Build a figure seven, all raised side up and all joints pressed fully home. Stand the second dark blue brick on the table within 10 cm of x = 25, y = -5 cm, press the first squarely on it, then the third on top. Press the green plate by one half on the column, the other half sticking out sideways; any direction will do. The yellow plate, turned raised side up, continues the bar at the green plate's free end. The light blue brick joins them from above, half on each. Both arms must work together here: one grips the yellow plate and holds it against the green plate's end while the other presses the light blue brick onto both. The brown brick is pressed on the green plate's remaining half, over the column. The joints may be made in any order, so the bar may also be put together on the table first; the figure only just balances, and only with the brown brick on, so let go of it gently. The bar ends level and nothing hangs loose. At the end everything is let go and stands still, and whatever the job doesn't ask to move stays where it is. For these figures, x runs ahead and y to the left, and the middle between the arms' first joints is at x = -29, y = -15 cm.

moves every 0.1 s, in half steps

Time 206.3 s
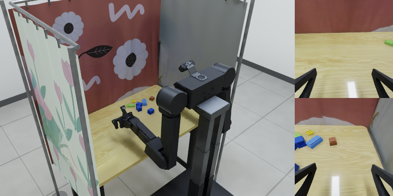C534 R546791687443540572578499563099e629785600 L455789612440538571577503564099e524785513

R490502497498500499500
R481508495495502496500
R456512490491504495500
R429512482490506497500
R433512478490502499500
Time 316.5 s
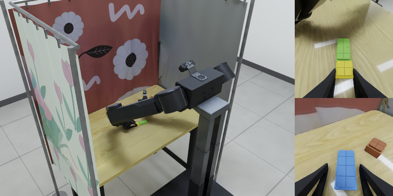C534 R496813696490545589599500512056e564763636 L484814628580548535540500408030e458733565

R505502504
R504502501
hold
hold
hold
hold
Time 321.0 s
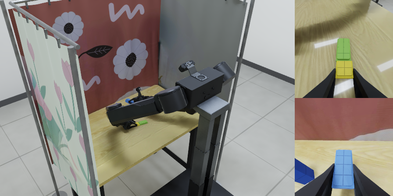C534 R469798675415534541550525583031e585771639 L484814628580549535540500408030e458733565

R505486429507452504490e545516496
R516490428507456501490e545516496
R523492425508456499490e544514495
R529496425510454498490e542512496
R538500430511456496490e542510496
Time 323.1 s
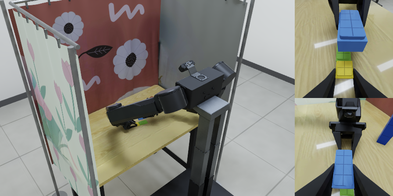C534 R493800631419546464459500591031e607777637 L484814628580549535540500408030e458733565

R503504500
hold
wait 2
R498504499 L500500500500500500521
R497506500 L500500500500500500521
R493512499 L499502502500500500519
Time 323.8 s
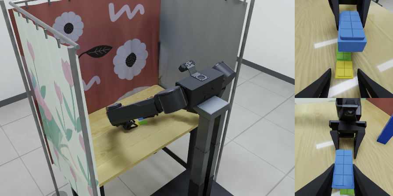C534 R494800631419546464459499591031e608777637 L484814628580549535540500408048e458733566

R488516495
R484520494499498502490 L502502504
R481518495 L505502504
R482516493 L506502502
R481502495 L506502502
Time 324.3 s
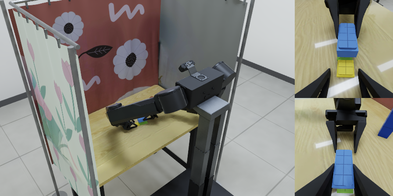C534 R494806633419547465460500592031e607777638 L483815629580549535541500409049e458733566

R478498492 L504502501
R475500490 L504502501
R475502487 L504502501
R476498485
R477496486
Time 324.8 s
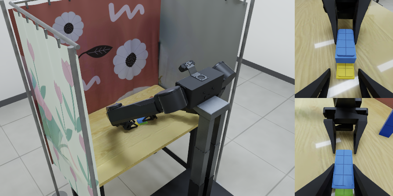C534 R493808633419547465460500592031e606776638 L484815629580548535540500408049e459733566

R479492488
R481490489
R482490487
R482490487
R482490487
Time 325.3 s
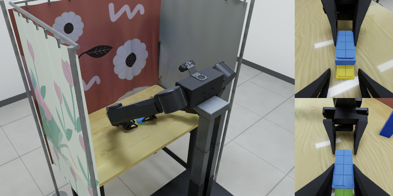C534 R491808632419546464460500591031e605776638 L484815629580548535540500408049e459733566

R485490490
R493494496
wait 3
R500502500
R497502500
R496502499
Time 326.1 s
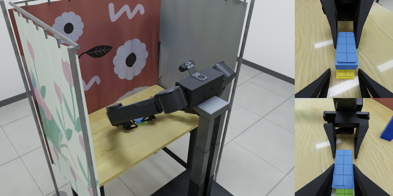C534 R490808631419546464459499591031e603776638 L484815629580548535540500408049e459733566

R491502498
R490504497
R490506497
R493506496
R494506498
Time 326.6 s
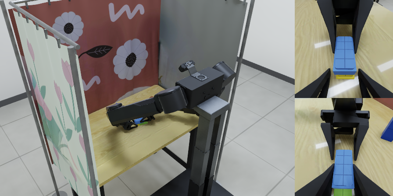C534 R488809631419546464459499591031e601776638 L484815629580548535540500408049e459733566

R494504498
R496504499
hold
R498502499
hold
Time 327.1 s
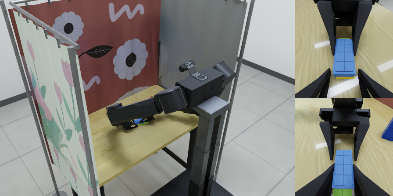C534 R488810631419546464459499591031e601776638 L484815629580548535540500408049e459733566

R498500499
hold
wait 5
R500502500 L499500502500500500475
L500500500500500500475
R501502498 L500500500500500500486
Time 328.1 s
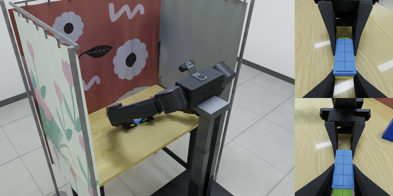C534 R488810631419545464459499591031e601776638 L484815629580549535540500409031e459733566

R501504498 L502498501500500500494
R501504498 L502498501500500500494
R501506498 L502498501500502500494
R503506497 L500498500500500500504
R503508497
R503508497 L502498501500500500514
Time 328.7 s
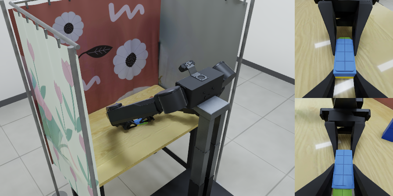C534 R487810631418545464459499591031e601776638 L483815629580549535540500408032e459733566

R503508497
R508516496498500496490 L500498500501500498496
R511522496498500493490 L499498502503500500489
R515532497499502492490 L500500500500500500493
R520540498499502489490
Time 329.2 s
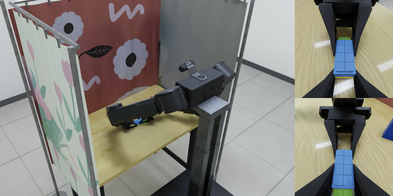C534 R487811631419546464459499591031e600776638 L483815629580549535540500409031e459733566

R525550498499502486490
R531562497498502483490
R535568498498502483508
R538574498498502480500
R538572498499502479500
R537570497498502480500
R535566495498500483500
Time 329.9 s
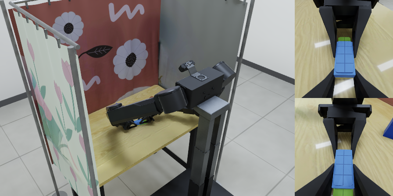C534 R487812631419546464460500592031e600776638 L483815629580549535540500409031e459733566

R535564495498500483500
R537564497500500482500
R535564495500500482500
R536564494500500482500
R525540495499500489500
R512518495499500494500
R522538495499500489500
R534558497500502484500
R535558498500502484500
R532556496500500484500 L500500500500500500493
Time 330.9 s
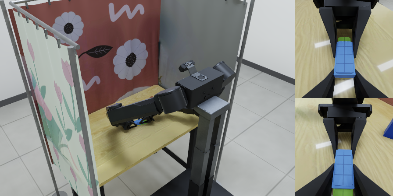C534 R487812631419546464459500591031e600776638 L483815629580549535540500409031e459733566

R532556496500500484500 L500500500500500500493
R532556496500502484500 L500500500500500500493
R532556496500502484500 L500500500500500500504
R532556493499500486500
R525542495499500489500
R519532495499500492500
R517524496499500492500
R515518497499500494500
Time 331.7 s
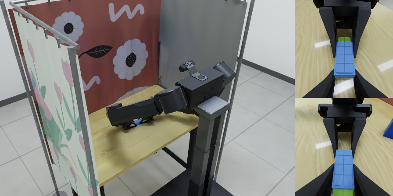C534 R487812631419546464459500591031e600776638 L483815629580549535540500409031e459733566

R514518499
R511514499
R510510501500500497500
R507504501500500500500
R502500501500500503500
R502496501
hold
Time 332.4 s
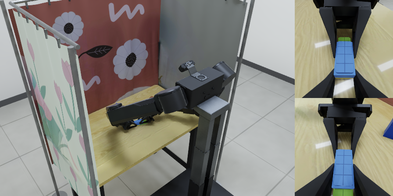C534 R487812631419546464459500591031e600776638 L483815629580549535540500409031e459733566

hold
R504502501
R504502498
R503502500
hold
R502500501500500500540 L500500500500500500540
R502502501500500500540 L500500500500500500540
R502500501500500500534 L500500500500500500534
R502500501500500500514 L500500500500500500514
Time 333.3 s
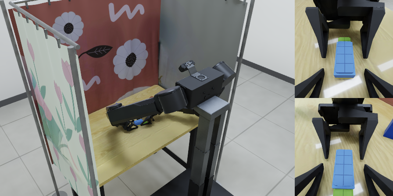C534 R487812631419546464459500591072e600776638 L483815629580549535540500409071e459733566

R502500501502500501505 L500500500500500500505
hold
hold
hold
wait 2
R504494501 L496494499
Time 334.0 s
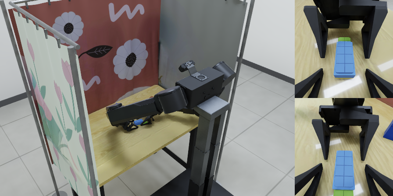C534 R487812630419545464459499591076e600776638 L483815629580549535540500408075e458733566

R506488502 L493488496
R514472509 L481470495
R523458516 L469456490
R531458541501510498500 L445450491503490503500
R534464559503516497500 L436448496506484502500
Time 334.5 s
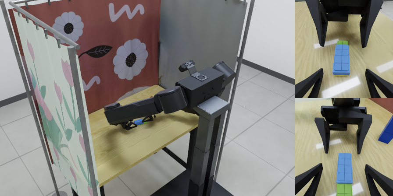C534 R490804633418546465461500592076e604776638 L481809627580547537542498409075e455730562

R530480570501522496500 L440462494507480501500
R528490578501528496500 L444472495507474498500
R523496569500524497500 L454482496507478498500
R527500567500524497500 L458492488505478497500
R525502576499526494500 L462500484504474495500
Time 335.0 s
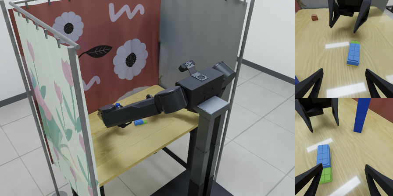C534 R495802648414549483481501598076e610777637 L470803627573542554559502419075e451728552

R528500578499526494500 L456500481504472495500
R529500581499528494480 L450496482504472495500
R529500581499530494480 L450496485505472497500
R528500576499528494489 L455496486507474495500
R528500576499526494500 L456496481505474494500
